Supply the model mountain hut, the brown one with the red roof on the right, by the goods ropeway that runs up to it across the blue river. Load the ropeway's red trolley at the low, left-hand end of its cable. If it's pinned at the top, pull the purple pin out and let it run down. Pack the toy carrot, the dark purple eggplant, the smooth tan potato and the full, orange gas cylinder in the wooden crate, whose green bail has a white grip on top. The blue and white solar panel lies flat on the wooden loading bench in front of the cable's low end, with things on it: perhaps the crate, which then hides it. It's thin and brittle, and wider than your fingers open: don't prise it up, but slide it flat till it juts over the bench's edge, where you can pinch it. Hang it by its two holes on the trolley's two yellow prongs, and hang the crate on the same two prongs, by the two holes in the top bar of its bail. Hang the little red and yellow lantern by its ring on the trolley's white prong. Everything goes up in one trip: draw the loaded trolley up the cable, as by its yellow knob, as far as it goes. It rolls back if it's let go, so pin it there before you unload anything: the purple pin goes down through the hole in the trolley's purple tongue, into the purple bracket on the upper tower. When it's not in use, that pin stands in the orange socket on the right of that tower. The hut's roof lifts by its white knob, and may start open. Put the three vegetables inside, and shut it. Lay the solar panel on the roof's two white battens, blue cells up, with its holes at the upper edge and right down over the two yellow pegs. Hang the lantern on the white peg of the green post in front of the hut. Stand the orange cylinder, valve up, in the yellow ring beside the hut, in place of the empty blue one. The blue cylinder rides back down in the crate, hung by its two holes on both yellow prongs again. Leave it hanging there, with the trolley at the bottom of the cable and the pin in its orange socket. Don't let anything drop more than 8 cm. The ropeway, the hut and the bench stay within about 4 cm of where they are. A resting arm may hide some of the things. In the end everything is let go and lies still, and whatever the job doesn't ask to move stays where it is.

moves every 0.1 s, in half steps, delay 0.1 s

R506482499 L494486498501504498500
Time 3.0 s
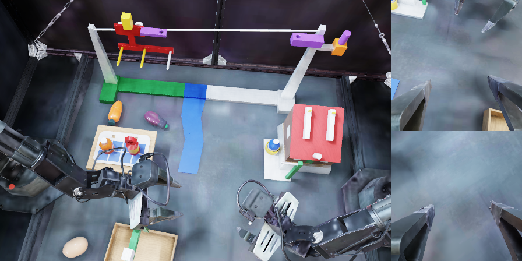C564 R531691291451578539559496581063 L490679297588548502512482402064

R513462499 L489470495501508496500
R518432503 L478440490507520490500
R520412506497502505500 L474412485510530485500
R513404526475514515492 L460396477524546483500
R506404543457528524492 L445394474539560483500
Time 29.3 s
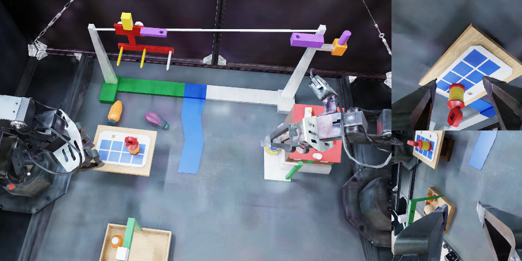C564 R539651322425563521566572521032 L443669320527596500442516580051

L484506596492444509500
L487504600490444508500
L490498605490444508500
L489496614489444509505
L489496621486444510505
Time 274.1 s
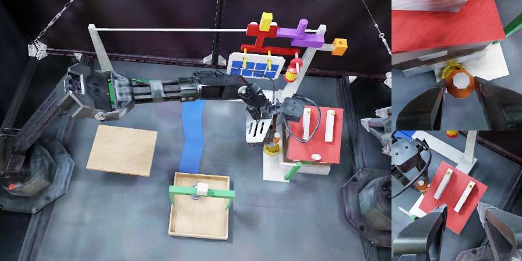C564 R590636332462564567588501548033 L554689341556581482475495403028

L516496501502500494490
L512488501502500494490
L510486502
L510484502503500495490
L510484502503500495490
L509486501503500495490
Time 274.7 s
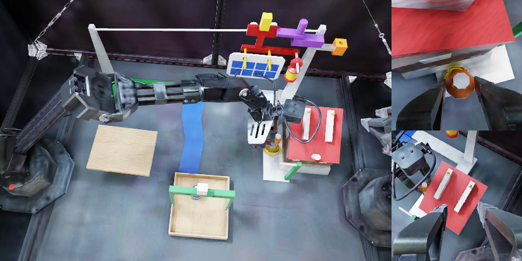C564 R590636332462564567588501548033 L556691341556581482476495403028

L509486501
L510486500
L509488501
L509486501
L509486501
L509486501
L509486501
L509486501
L508488498
L506492499
L504494498
L503494499
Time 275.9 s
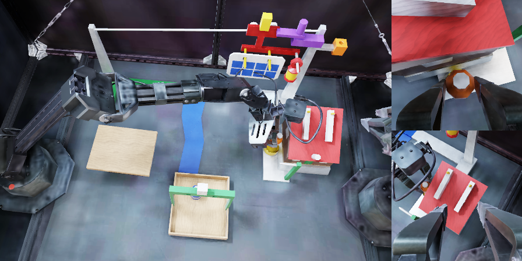C564 R590636332462564567588501548033 L556690341558580483476497403028

L503494499
L503494499
L503496499
L503496499
L500496500
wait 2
L500504500
L499510497
L499512497
L497518498
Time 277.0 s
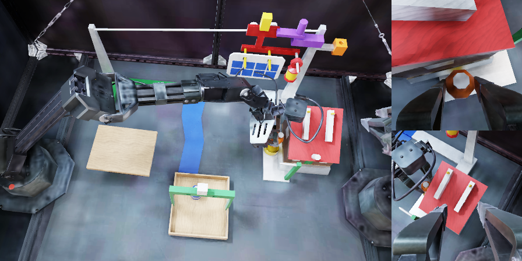C564 R590636332462564567588501548033 L557689342559579483476497403028

L494526498
L494526498
L495530497
L496530495
L496528495
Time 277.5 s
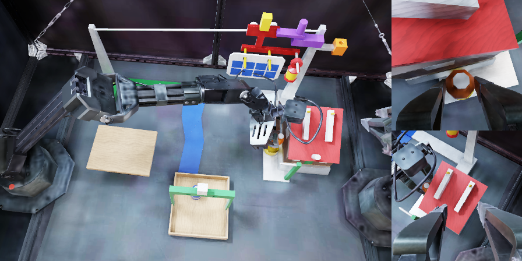C564 R590636332462564567588501548033 L558691342559579484477497403028

L498526496
L499530494
L499526497
L498524499
L498524499
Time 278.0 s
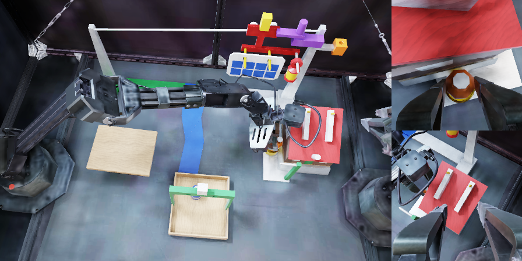C564 R590636332462564567588501548033 L558695341559579483477497403028

L497522501
L499518502
L500500500
hold
hold
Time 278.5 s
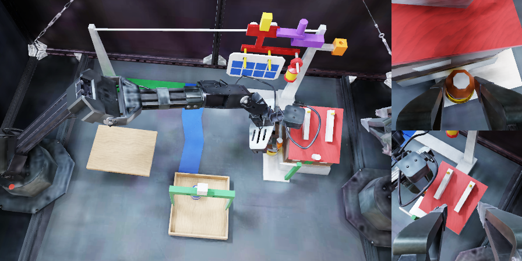C564 R590636332462564567588501548033 L558695341558579483476497403028

hold
L501506498
L499512502
L499514502
L499516502
L499520502
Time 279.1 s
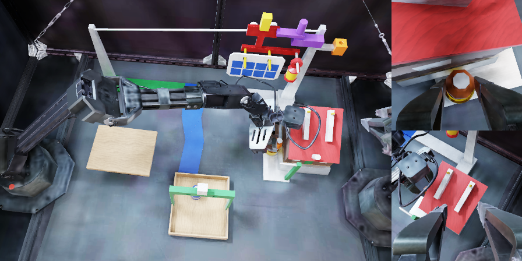C564 R590636332462564567588501548033 L558696341558580483476497403028

L499520502
L500500500
L500500500
hold
hold
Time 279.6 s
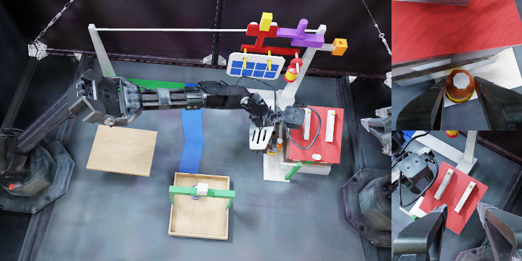C564 R590636332462564567588501548033 L558696341558579483476497403028

hold
L500502500500500500519
L500502500500500500519
L500502500500500500514
hold
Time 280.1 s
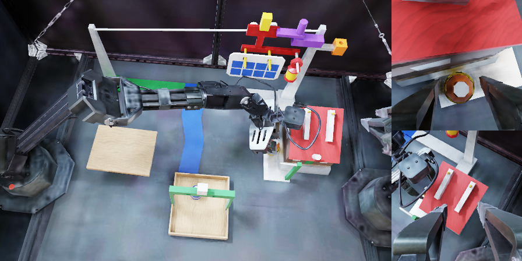C564 R590636332462564567588501548033 L558696341558580483476497403045

hold
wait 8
L489486505
L478472507
L462448513
L453420519
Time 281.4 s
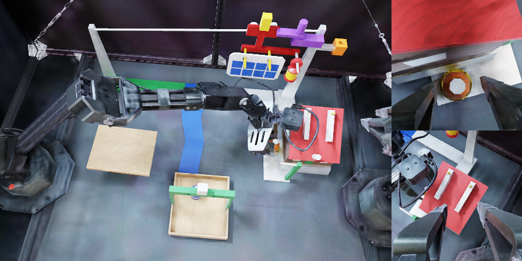C564 R590636332462564567588501548033 L556697340557580482476496403046

L450404526
L448408532
L456406533509490487496
L461404529518482478500
L468402529527476465492
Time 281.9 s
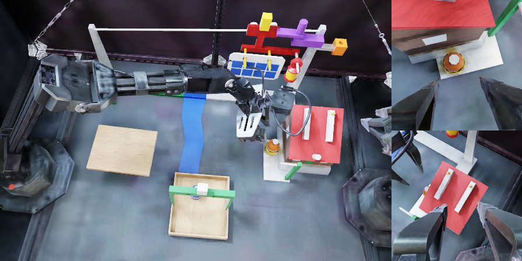C564 R590636332462564567588501548033 L547680343561578486478500402044

L467404526532474457494
L463420525534478451494
L459436528535480449500
L451456536531484448500
L447466538529492447500
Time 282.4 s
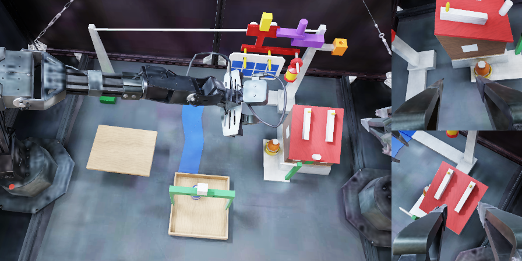C564 R590636332462564567588501548033 L539665349583554516502525403035

L443474541524498448500
L439480550518498449500
L435488552511502449500
L433494551506506449500
L430500549501512450500
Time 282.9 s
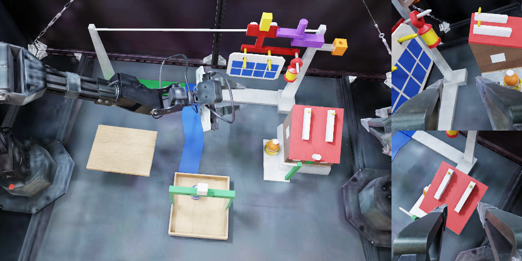C564 R590636332462564567588501548033 L528660357596514523516535408035

L430512549496516453500
L426520551489522453500
L423524549484526453500
L418534552480530452500
L415542553477532452500
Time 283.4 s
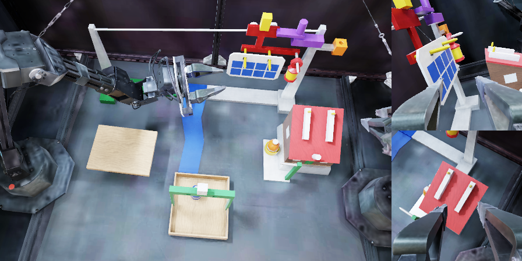C564 R590636332462564567588501548033 L516659367597478511516525405035

L442544542477526467500
L471542531478518480500
L505528513483510496500
L525514503487506505500
L519510501493502507500
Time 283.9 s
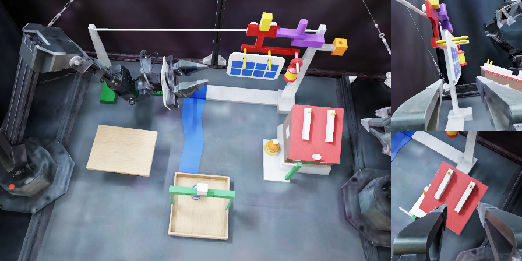C564 R590636332462564567588501548033 L506666376590456501505507400035

L509508497497502505500
L501506498
L499504502
L499506502
L499506502
L498506499
L498504499
L498504499
L498504499
L498504499
L499504502
L498504499
L498504499
L498504499
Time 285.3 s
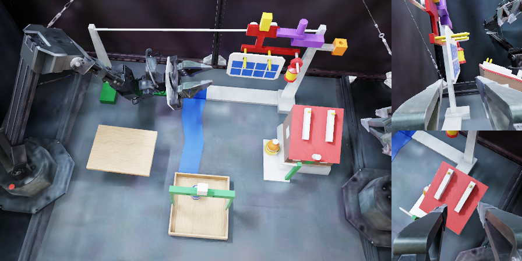C564 R590636332462564567588501548033 L509667376591458501504504400035

L498504499
L498504499
L498504499
L498504499
L498504499
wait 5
L513496506498500503500
L525490513497502508500
L540480513496504509493
L550466513497502508494
L553460508497502508500
L555458502495502507500
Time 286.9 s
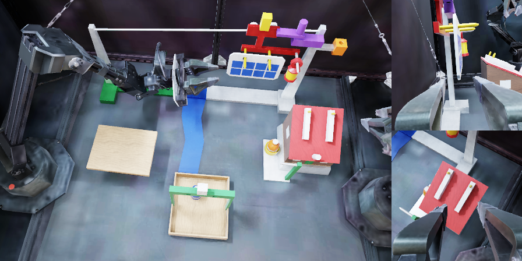C564 R590636332462564567588501548033 L515668378594467503502498400030

L548460501
L542462500499500502500
L526464501
L514468500
L508468503505500493500
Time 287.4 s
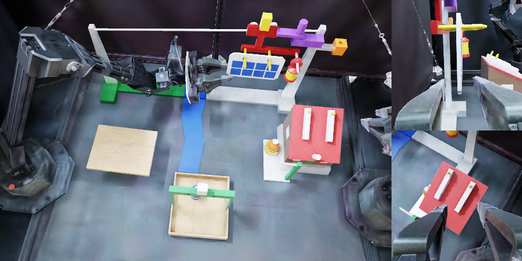C564 R590636332462564567588501548033 L522666378596472503502494400030

L506470502505500493500
L506472502503500495500
L504472501503500495500
L504472501503500495500
L504470501505500493500
L504470501505500493500
L504470501505500493500
L504470501505500493500
L504470501505500493500
L503476499
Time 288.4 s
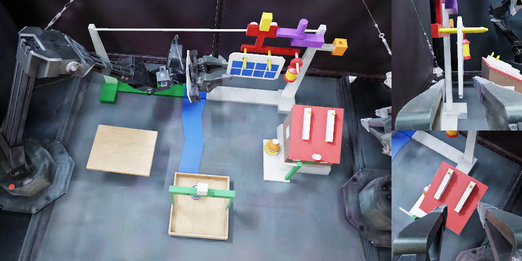C564 R590636332462564567588501548033 L523665378596472503502495400030

L503484499
L502492501
L502496501
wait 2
L500498500500500500492
L500500500500500500492
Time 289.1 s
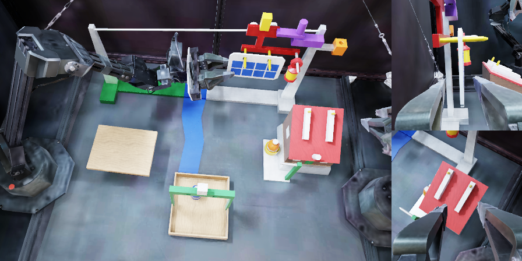C564 R590636332462564567588501548033 L523663379595470503502496400030

L500498500500500500484
L500500500500500500486
L500500500500500500489
L500500500500500500492
L500500500500500500495
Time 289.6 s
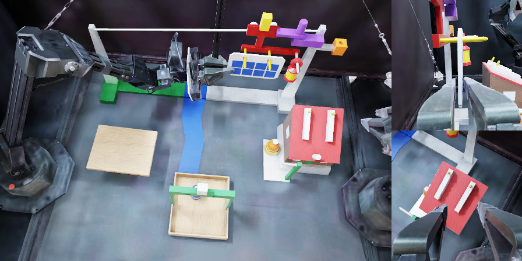C564 R590636332462564567588501548033 L523663379595470503502496400004

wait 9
L500500493
L499500487
L499500487
L497504483
L495506482
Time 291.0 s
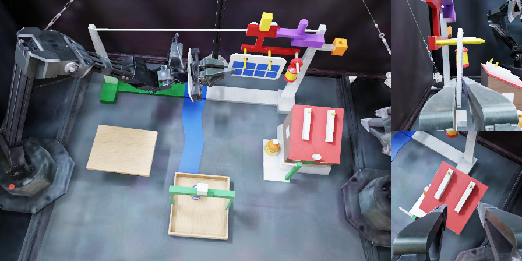C564 R590636332462564567588501548033 L524662377595469502501496400003

L494504484
L495504482
L494504481
L495504482
L494504484
